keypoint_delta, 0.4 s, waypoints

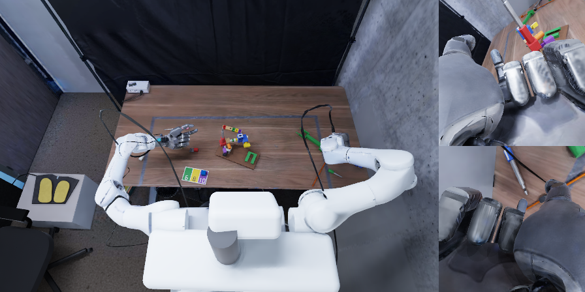R 593 1197 612, 41 86 -31, -60 0 -80, 38, tips -54 -141 240, -50 -188 240, -25 -147 137, -3 -149 133, 15 -155 126. L -156 1092 705, 92 -37 12, 38 93 -3, 28, tips -72 147 227, -71 184 227, -35 153 129, -16 156 127, 5 164 120. Camera 1321, -2 88 48, 100 2 0

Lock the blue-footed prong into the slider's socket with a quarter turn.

R618560502530472472513480476t500499500i500501500 L500500500502503500499495500r500500500
